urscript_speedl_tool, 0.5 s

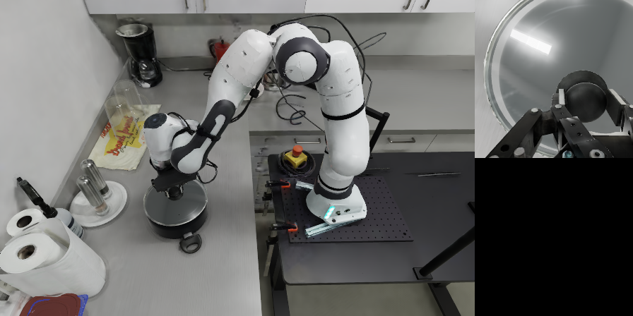R -237 848 619, 0 100 -2, -91 -1 -41, 46. Camera 1000, 0 73 68, 100 0 0

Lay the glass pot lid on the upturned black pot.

speedl(in_tool([0.000, 0.001, -0.066, 0.00, -0.01, 0.00]), a=5)
rq_move(0)
